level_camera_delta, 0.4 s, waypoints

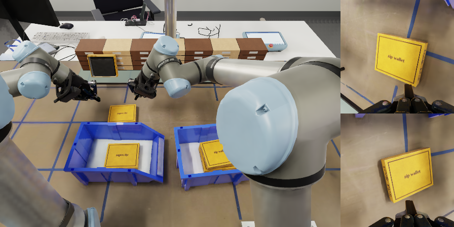R -149 620 585, -46 88 11, -88 -47 10, 0. L -317 621 575, 45 88 16, -85 47 -22, 0. Camera 759, 0 78 62, 100 0 0

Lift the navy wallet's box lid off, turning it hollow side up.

R501577502494475500500 L500576500495523500500
